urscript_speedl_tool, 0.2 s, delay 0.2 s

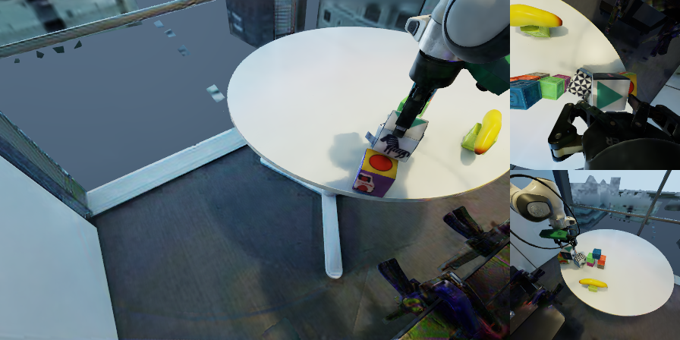R 313 389 424, 0 100 1, -61 0 -79, 88. Camera 539, -5 78 62, 100 6 0

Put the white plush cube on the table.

speedl(in_tool([0.000, -0.001, 0.031, 0.00, 0.00, 0.00]), a=5)
rq_move(0)
